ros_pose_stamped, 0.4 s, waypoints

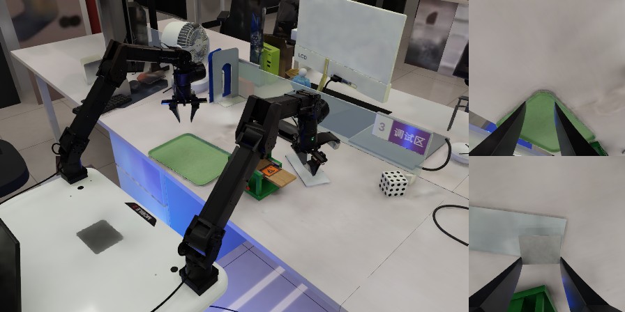R 509 -265 53, 15 -6 -99, -42 -91 -1, 55. L 442 252 62, -1 -1 -100, 75 -66 0, 40. Camera -377 -765 754, 61 57 -55, 68 -73 0
right_pose: {position: {x: 0.5092, y: -0.2651, z: 0.0525}, orientation: {x: 0.973, y: -0.217, z: 0.083, w: 0.014}}
right_gripper: {position: 0.0549}
left_pose: {position: {x: 0.4424, y: 0.2518, z: 0.0620}, orientation: {x: 0.911, y: 0.412, z: -0.005, w: 0.001}}
left_gripper: {position: 0.0405}

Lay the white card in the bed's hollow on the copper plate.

right_pose: {position: {x: 0.4801, y: -0.2656, z: 0.0934}, orientation: {x: 0.998, y: -0.025, z: 0.059, w: 0.025}}
right_gripper: {position: 0.0142}
left_pose: {position: {x: 0.4424, y: 0.2518, z: 0.0621}, orientation: {x: 0.911, y: 0.412, z: -0.005, w: 0.001}}
left_gripper: {position: 0.0410}
